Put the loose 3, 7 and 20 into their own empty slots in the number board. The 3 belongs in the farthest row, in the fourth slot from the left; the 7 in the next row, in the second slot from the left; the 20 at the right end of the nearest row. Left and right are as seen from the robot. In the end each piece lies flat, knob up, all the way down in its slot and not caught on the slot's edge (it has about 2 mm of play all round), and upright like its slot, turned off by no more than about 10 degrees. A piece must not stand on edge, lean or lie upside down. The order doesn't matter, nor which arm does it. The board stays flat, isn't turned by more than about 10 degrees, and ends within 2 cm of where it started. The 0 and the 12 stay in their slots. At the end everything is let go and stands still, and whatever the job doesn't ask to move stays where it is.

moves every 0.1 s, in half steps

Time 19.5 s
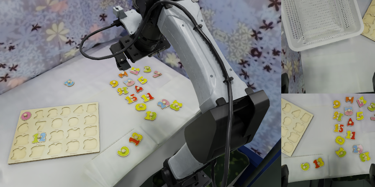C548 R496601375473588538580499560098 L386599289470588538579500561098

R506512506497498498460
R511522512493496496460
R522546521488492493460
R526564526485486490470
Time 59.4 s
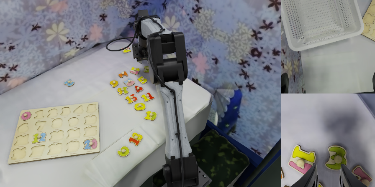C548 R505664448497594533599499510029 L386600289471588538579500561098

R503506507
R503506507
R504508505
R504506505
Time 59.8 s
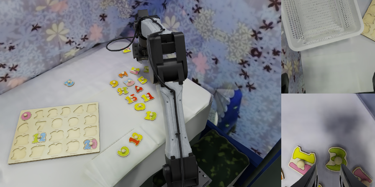C548 R505664449497594534599499510029 L386600289471588538579500561098

R504506505
R504504505
R502502504
hold
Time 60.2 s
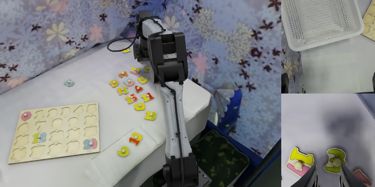C548 R505665449496594533599500511029 L386600289471588538579500561098

hold
hold
hold
R508506498
R518514497
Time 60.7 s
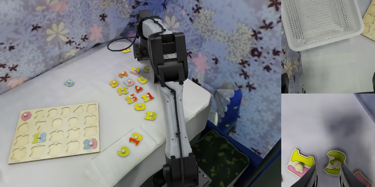C548 R505664451495593535599501512029 L386600289471588538579500561098

R523524491500500500500
R522534481
R512522477
R503510483
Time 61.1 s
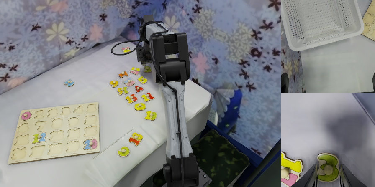C548 R508670450495593535599501511029 L386600289471588538579500561098

R500508486
R501508484
R501510484
R502510485
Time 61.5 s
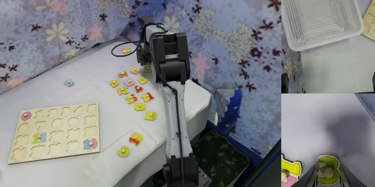C548 R508671450495593536599501511029 L386600289471588538579500561098

R502512485
R502514482
R501510484
R502508482
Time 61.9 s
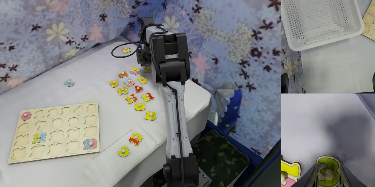C548 R508672451495593536599501512029 L386600289471588538579500561098

R501508484
R502506482
R501506484
R502506485
R502500489
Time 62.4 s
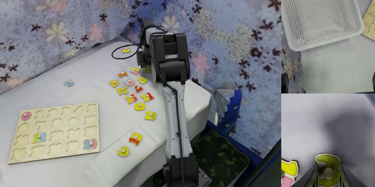C548 R508674449495594535599501512029 L386600289471588538579500561098

R500492493
R499492494
R500494496
R499494497
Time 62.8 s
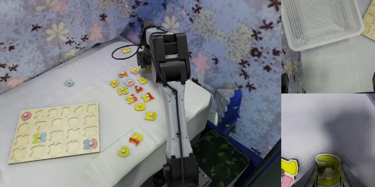C548 R508674449495594534599501512029 L386600289471588538579500561098

R499494497
R500494500
R500494500
R500494500
R500494500
R499494502
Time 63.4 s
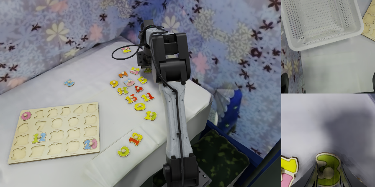C548 R509674448495594534599501512029 L386600289471588538579500561098

R499494502
R501494503
R499494502
R498494503
R499496502
hold
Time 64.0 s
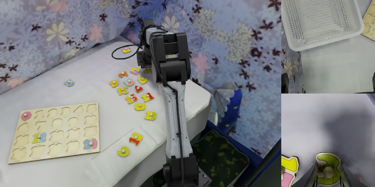C548 R509673448495594534599501512029 L386600289471588538579500561098

R499498502502500501472
R499498502502500501472
R499500502500500500492
R499502502500500500492
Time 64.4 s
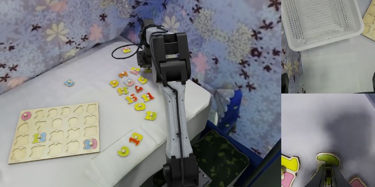C548 R509673448495594534599501512010 L386600289471588538579500561098

R499502502500500500492
R499456509511500502492
R498410515519500503492
R483406501518500502492
R466424486511500502492
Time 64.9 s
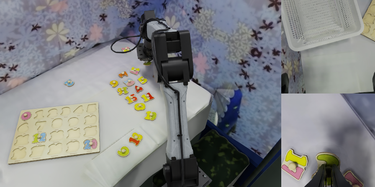C548 R508660450494590543599501512010 L386600289471588538579500561098

R451468462502498501492
R431500444494498498492
R433510448494498498492
R437502453497500498492
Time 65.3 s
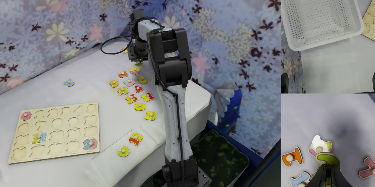C548 R498658442491591540599502516010 L386600289471588538579500561098

R442494454
R438492452499504497492
R451494465
R453498463499504497492
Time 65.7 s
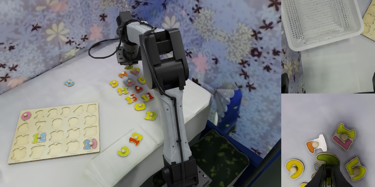C548 R488656435490591540598503518010 L386600289471588538579500561098

R451502457499504494492
R439502450
R433502446498502496492
R435502445
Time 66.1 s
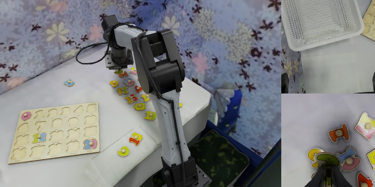C548 R477656427490592539598503520010 L386600289471588538579500561098

R447504450498504496492
R447506450499504494492
R444508446499504494492
R452508453499504494492
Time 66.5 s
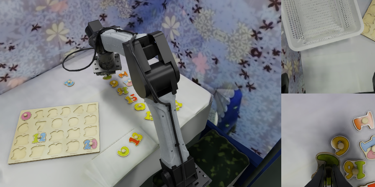C548 R466656418489592537598502522010 L386600289471588538579500561098

R450508452499504494492
R448508451499506494492
R459506460499506494492
R453506458500504496492
